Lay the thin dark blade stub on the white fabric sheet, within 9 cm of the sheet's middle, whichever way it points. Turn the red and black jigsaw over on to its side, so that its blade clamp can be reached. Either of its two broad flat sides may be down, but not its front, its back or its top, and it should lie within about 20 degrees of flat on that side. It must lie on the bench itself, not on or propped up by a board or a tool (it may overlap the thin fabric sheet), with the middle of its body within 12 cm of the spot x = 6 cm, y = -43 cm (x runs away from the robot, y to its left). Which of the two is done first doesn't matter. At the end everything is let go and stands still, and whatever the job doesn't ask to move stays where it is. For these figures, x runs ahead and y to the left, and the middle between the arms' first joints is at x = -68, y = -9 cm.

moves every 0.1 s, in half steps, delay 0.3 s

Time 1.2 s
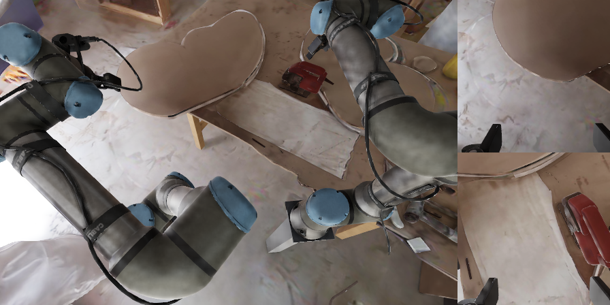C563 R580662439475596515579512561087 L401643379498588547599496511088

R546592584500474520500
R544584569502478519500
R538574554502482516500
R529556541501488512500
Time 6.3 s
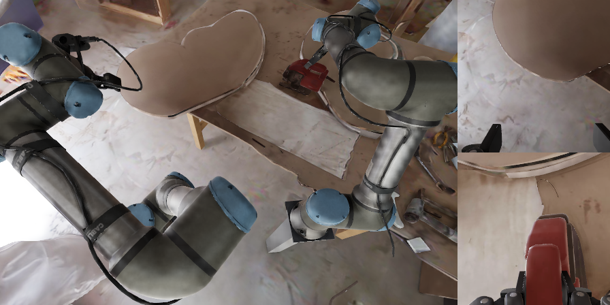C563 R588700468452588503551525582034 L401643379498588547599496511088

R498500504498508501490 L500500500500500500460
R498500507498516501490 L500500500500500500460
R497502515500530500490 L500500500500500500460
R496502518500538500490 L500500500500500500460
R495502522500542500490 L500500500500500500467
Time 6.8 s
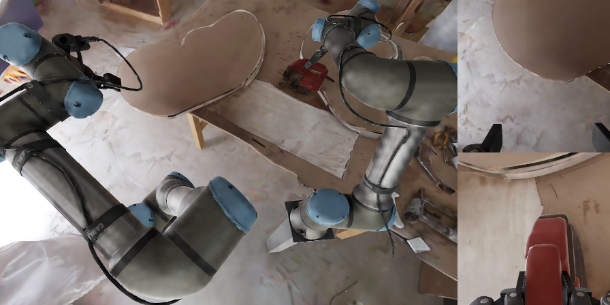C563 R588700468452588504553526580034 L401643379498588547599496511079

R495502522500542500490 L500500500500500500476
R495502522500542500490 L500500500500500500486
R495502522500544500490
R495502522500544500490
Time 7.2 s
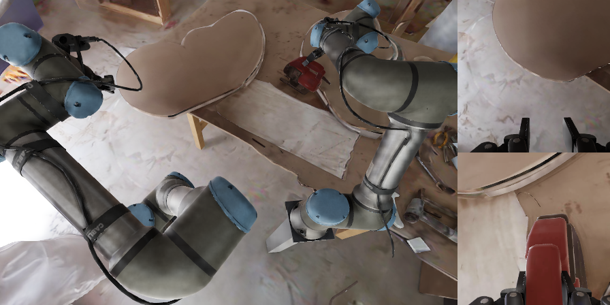C563 R587700472454587516572526564034 L401643379498588547599496511022

R496502521499544498490
R498506520499538498490
R498508517500534500490
R499512511502520499490
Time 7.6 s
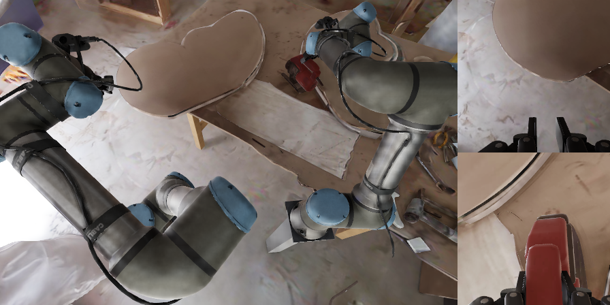C563 R586700476461588528587526541034 L401643379498588547599496511022

R499512506500510500490
R500506503500500500514
R500506500500500500507
R501504502500500500507
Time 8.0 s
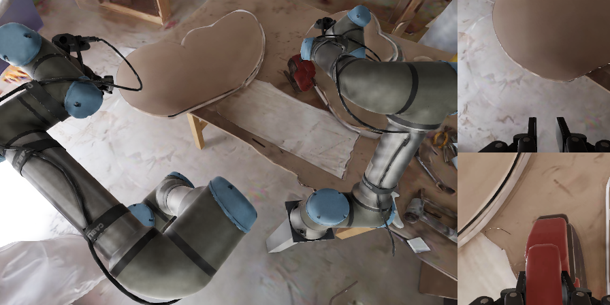C563 R585702478465588534593526528034 L401643379498588547599496511022

R504508499
R503510498
R503512498
R503510498
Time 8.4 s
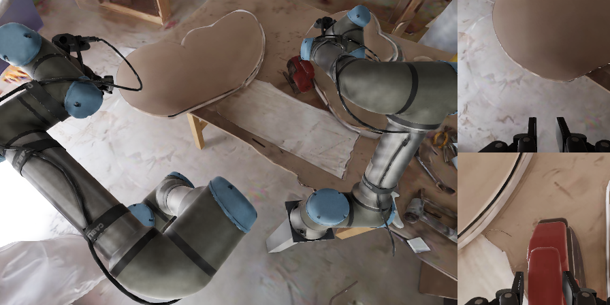C563 R585701479465587534592526528041 L401643379498588547599496511022

R502508499
R502504499
hold
R499504488502500496500
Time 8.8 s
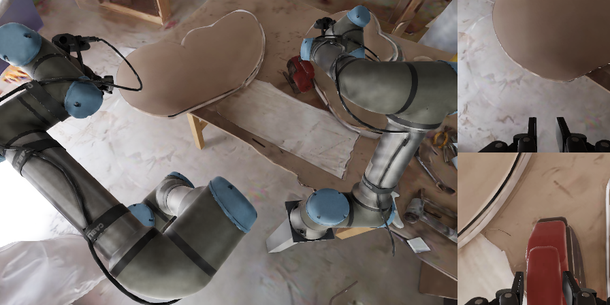C563 R585702478465587534592526528041 L401643379498588547599496511022

R497506477502500493500
R495502478502500493500
R486496486504500489500
R477496487506500482500
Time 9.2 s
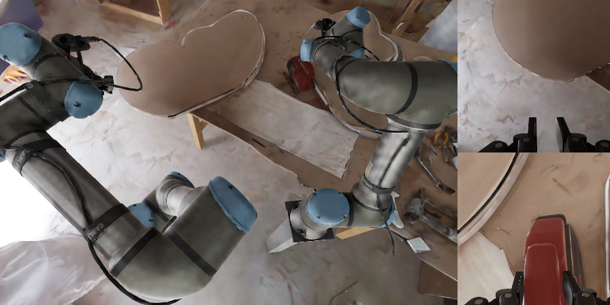C563 R585703476467588534593524528041 L401643379498588547599496511022

R469498484508500478500
R480498488504500486500
R478498492504500486500
R475496494505500483500
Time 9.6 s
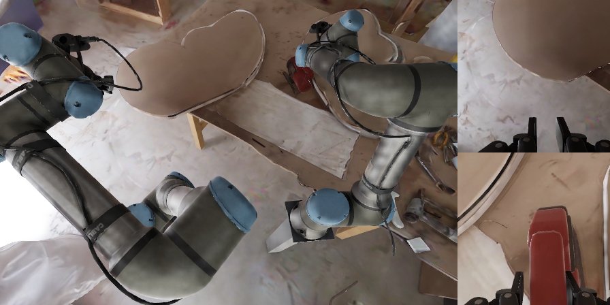C563 R583704473476590537595514528041 L401643379498588547599496511022

R465496492508498478500
R468498492508498478500
R468500492508500478500
R468500492507500477500
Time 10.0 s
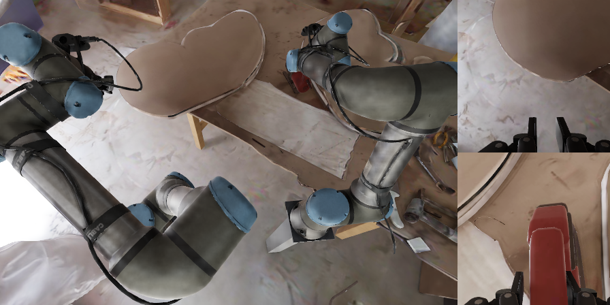C563 R579704472484591539596505528042 L401643379498588547599496511022

R468502492507500477500
R468502492507500477500
R469504494507500479500
R469504494507500479500
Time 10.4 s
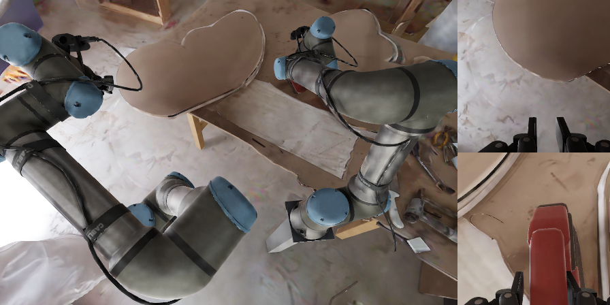C563 R574705471497590543595490528042 L401643379498588547599496511022

R471506492508498478500
R471506492508500478500
R471508492508500478500
R472508494508500478500
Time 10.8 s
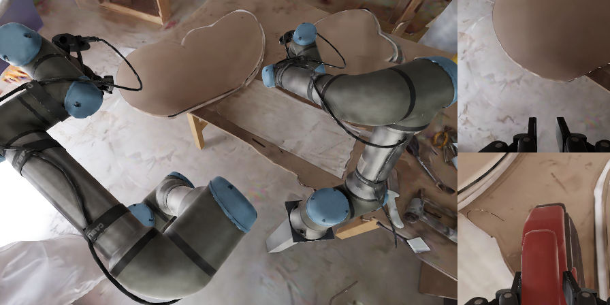C563 R569706469509588546593476528042 L401643379498588547599496511022

R472512494508500478500
R474514493508500478500
R474516493505500478500
R474516493505500478500
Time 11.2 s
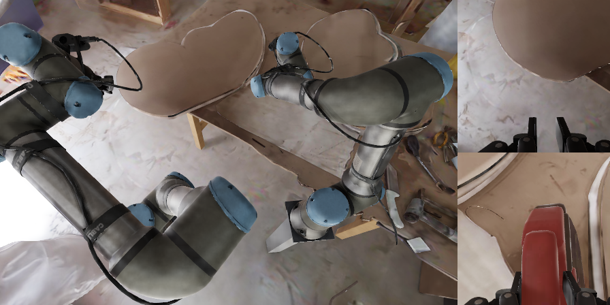C563 R564708468523583551588460526042 L401643379498588547599496511022

R475518494505500478500
R477518493508500478500
R478518495507500477500
R478520495507500477500
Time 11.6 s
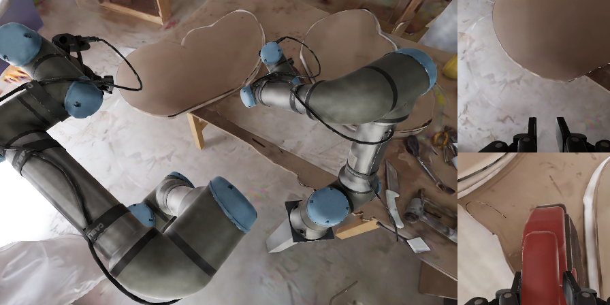C563 R559711466534577554581447524042 L401643379498588547599496511022

R478522495507500477500
R481520495508500478500
R481520495508500478500
R482522496507500477500
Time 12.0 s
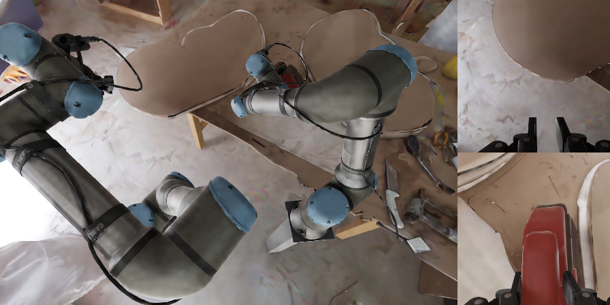C563 R555715465545569557573435522042 L401643379498588547599496511022

R481524495505500478500
R483522495507500479500
R485518497506500482500
R486518498506498482500
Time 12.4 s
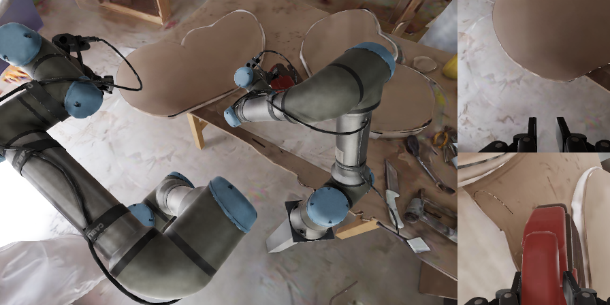C563 R552720464554559560562424519042 L401643379498588547599496511022

R489516499505500483500
R489514499505500491500
R490512500
R490512500
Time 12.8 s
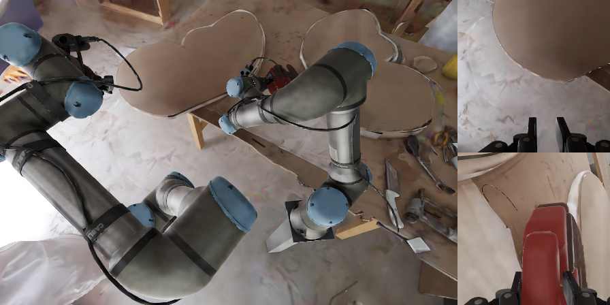C563 R550724463560551562553417516042 L401643379498588547599496511022

R490512500
R490510500
R491508502
R493504501
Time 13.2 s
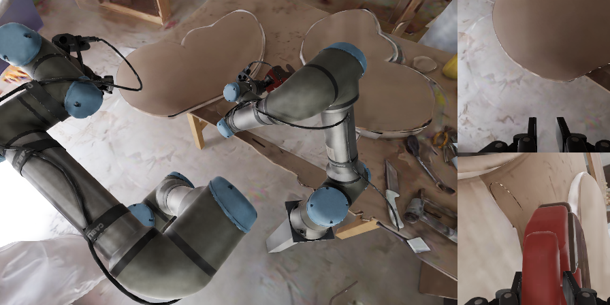C563 R549727463561549562552416515042 L401643379498588547599496511022

R493504501
R493504501
R493506501
R494504502
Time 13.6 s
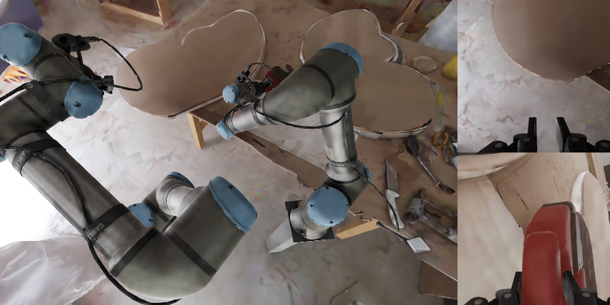C563 R548728463561549562552416515042 L401643379498588547599496511022

R494502502
R494502502
R496502501
R496502501
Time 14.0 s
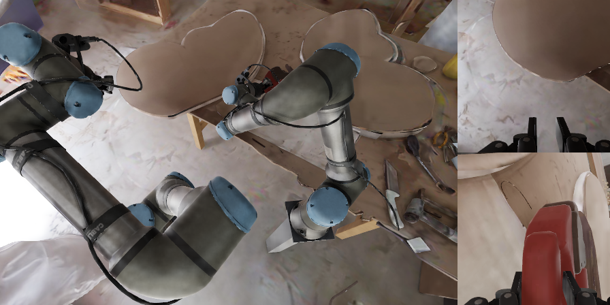C563 R547730462561549562552416515042 L401643379498588547599496511022

R496502501
R496502501
R496502501
R496502501
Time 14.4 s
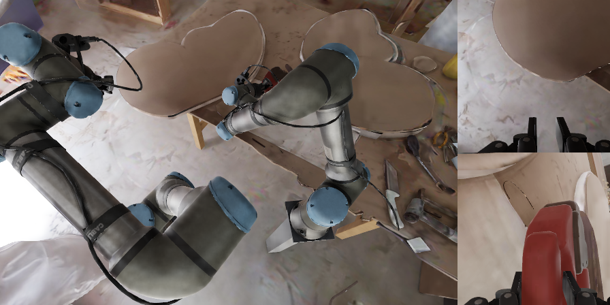C563 R547731462561549562552416515042 L401643379498588547599496511022

R494502502
R494504502
R494502502
R496502501
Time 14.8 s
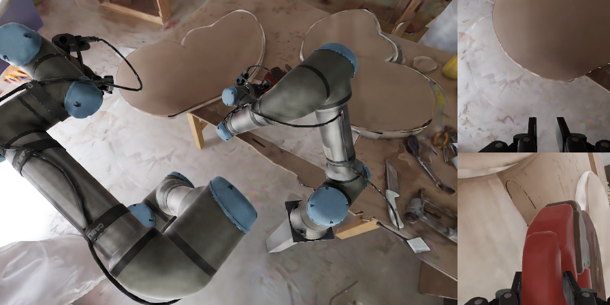C563 R547731462561549562552416515042 L401643379498588547599496511022

R496498501
R496498501
R496498501
R496498501
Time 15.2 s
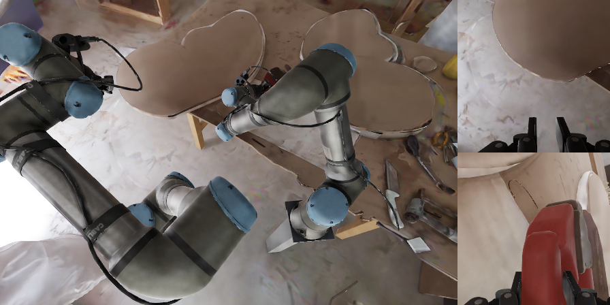C563 R546732462561549562552416515042 L401643379498588547599496511022

R497498500
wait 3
R500498500500500500508
R500496500500500500508
R497496500500500500507
hold
R496498498
R496496495
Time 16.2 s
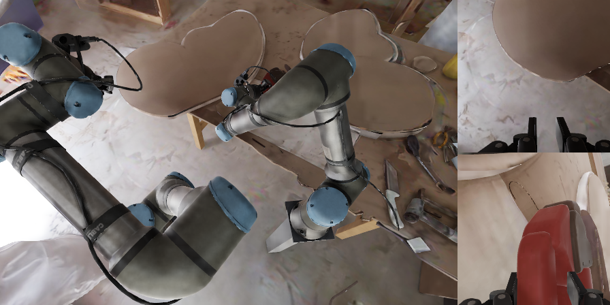C563 R546732462561549562552416515050 L401643379498588547599496511022

R493490491
R489486486
R485482484
R485480484
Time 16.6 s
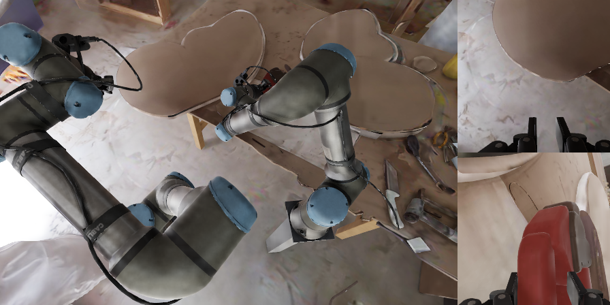C563 R545731462561549562552416515050 L401643379498588547599496511022

R481460479
R477440475
R479414476
R484400482
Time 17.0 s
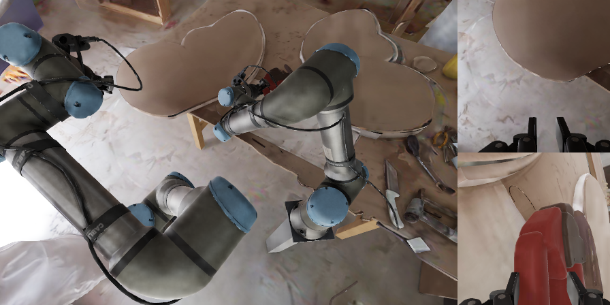C563 R542727459561549562552416515050 L401643379498588547599496511022

R490412487
R493434491
R496470495
R499488498
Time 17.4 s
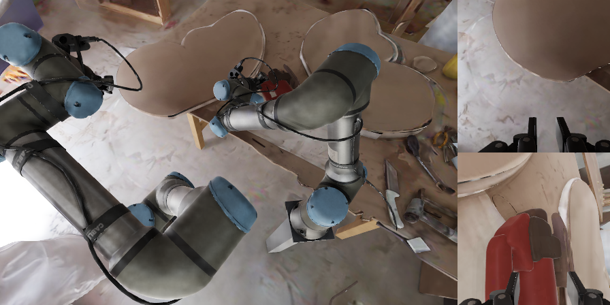C563 R539710455561549562552416515050 L401643379498588547599496511022

hold
hold
hold
hold
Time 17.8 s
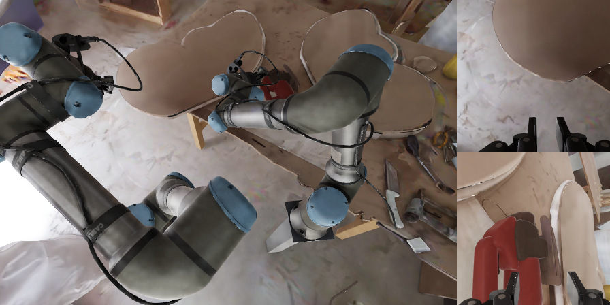C563 R539706455561549562552416515050 L401643379498588547599496511022

R506504501496500501500
R524504504490504503500
R552502508479512506500
R580496511469518512500
R600492508461522518500
R616484502454524526500
R626474492452526533500
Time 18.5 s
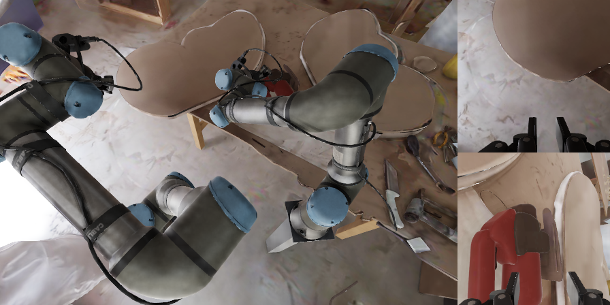C563 R544707455562556555555419520050 L401643379498588547599496511022

R632458480453526540500
R629442467456524547500
R625422458459524555500
R616406450466522560500
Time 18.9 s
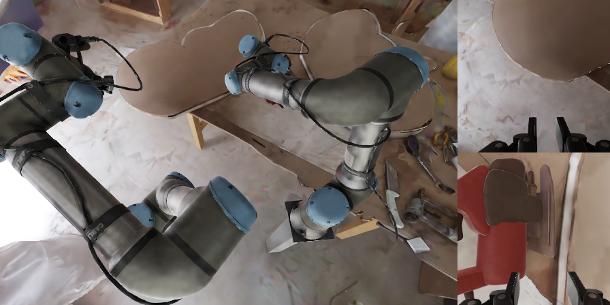C563 R565704455557578527571437531050 L401643379498588547599496511022

R605390445474520561500
R594380441483518559500
R579374442490516559500
R568376444496516554500
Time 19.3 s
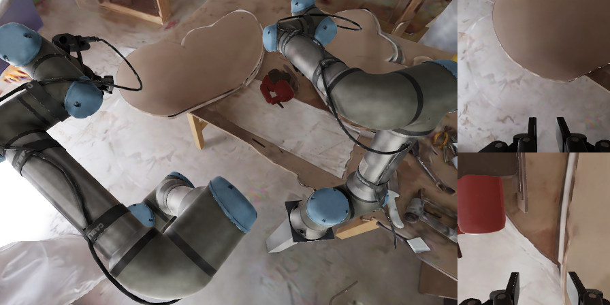C563 R587689447528596499591474531050 L401643379498588547599496511022

R556382451503514549500
R546398458505512539500
R534420468505508529500
R520450480504506518500
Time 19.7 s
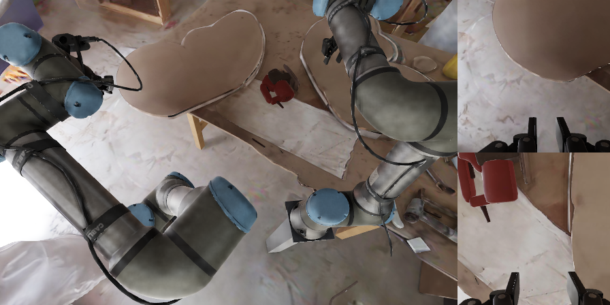C563 R602665436488599492597513520050 L401643379498588547599496511022

R508476491502502506500
R503492498
hold
hold
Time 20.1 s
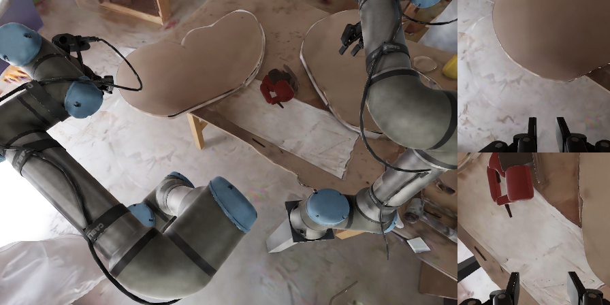C563 R606654432475597495595526517050 L401643379498588547599496511022

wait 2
L502500503500502500500
L510504513498510501500
L521508527495522504500
L535514541493536508500
L549520553492548509500
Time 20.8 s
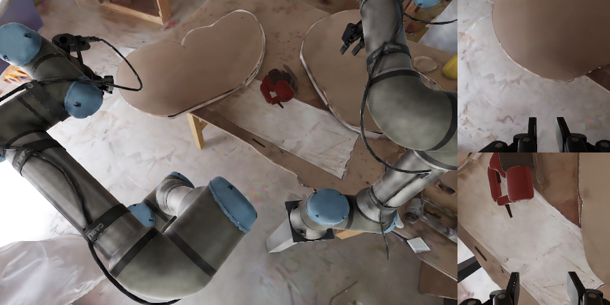C563 R606654432475597495595525517050 L401643380499588547599496509022

L566528565491558512500
L584534574490566513500
L604542581490574516500
L627552583490582516500
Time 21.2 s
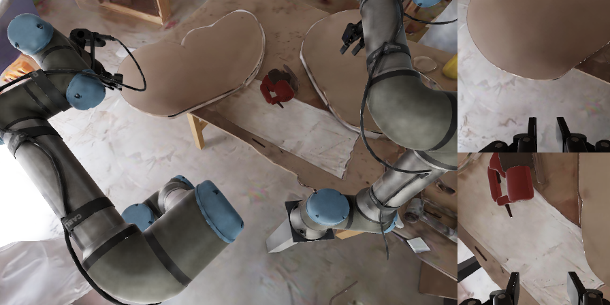C563 R606654432475597495595525517050 L408646387505590542599500487022

L651562582491588517500
L673572575490592520500
L696580565490596520500
L714590548493598521500
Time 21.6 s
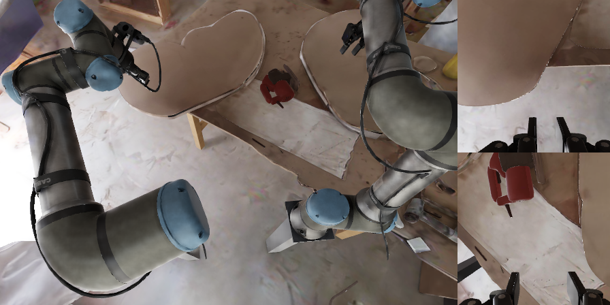C563 R606654432475597495595525517050 L431656403515594530577507437022

L729596529495598519500
L737604504495598519500
L743608482495598519500
L739612457496594518500
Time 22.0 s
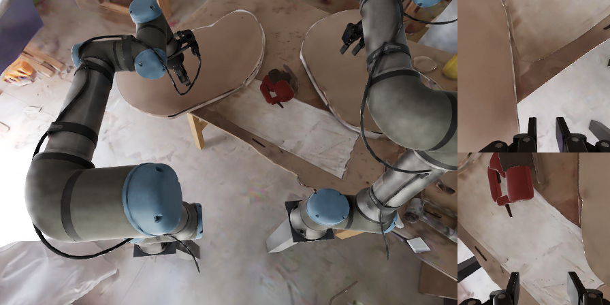C563 R606654432475597495595525517050 L469671412517597515526510404022

L730610436498590517500
L712608420498584517500
L693602409498578514500
L667596404500568513500
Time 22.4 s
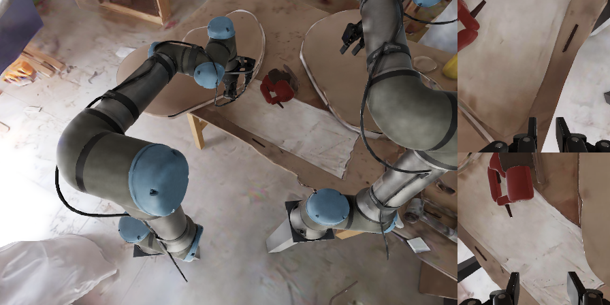C563 R606654432475597495595525517050 L507688408511599505473508404022

L641584407500558510500
L610570416500548510500
L579552435499536506500
L547532460500522503500
